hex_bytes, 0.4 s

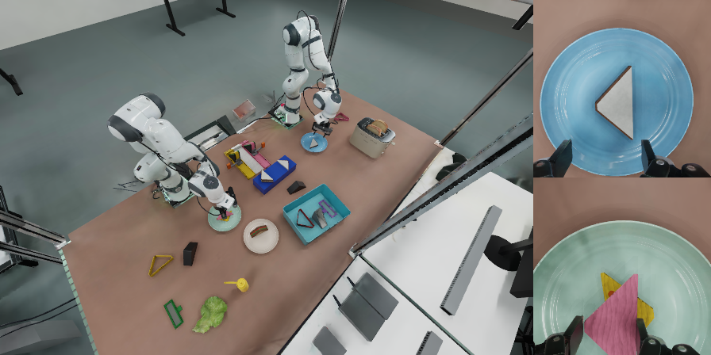R -254 1167 515, -1 100 1, 37 1 -93, 50. L 390 1112 1114, -6 99 12, -93 -10 35, 65. Camera 1204, 0 83 55, 100 0 0

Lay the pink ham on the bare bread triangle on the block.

8098088018008008006788008008008008008003AF
